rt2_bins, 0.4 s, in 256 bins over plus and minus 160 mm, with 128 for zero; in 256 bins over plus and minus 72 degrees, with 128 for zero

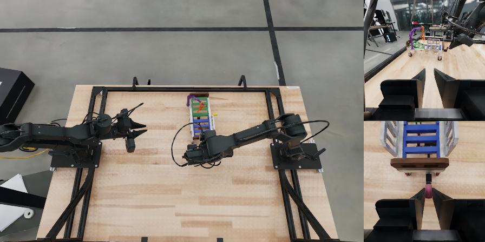R 11 -95 70, 42 3 -91, 7 -100 0, 13. L 85 185 128, 28 -90 -35, -96 -29 -1, 17. Camera -318 14 1017, 44 1 -90, 1 -100 0

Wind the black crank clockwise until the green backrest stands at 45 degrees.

0 129 112 115 128 128 128 255 128 128 128 128 128 128 203
